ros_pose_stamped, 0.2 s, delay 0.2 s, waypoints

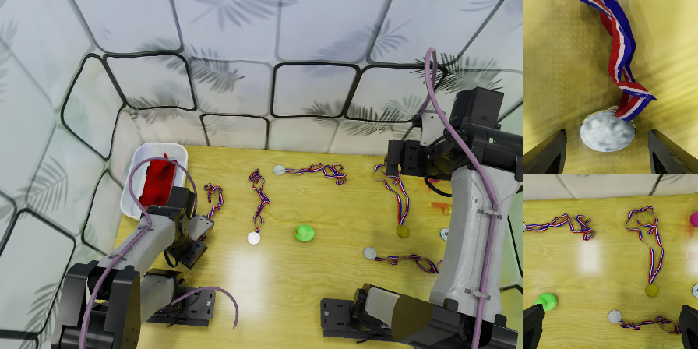R 275 -274 309, 46 2 -89, -1 -100 -2, 90. L 123 223 15, -1 0 -100, -48 -88 1, 54. Camera -96 20 879, 49 2 -87, 7 -100 2
right_pose: {position: {x: 0.2749, y: -0.2738, z: 0.3086}, orientation: {x: -0.971, y: 0.007, z: -0.238, w: 0.011}}
right_gripper: {position: 0.0896}
left_pose: {position: {x: 0.1234, y: 0.2234, z: 0.0152}, orientation: {x: 0.969, y: -0.248, z: -0.005, w: 0.003}}
left_gripper: {position: 0.0542}

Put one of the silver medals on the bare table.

left_pose: {position: {x: 0.1255, y: 0.2233, z: 0.0177}, orientation: {x: 0.968, y: -0.251, z: -0.004, w: 0.005}}
left_gripper: {position: 0.0546}
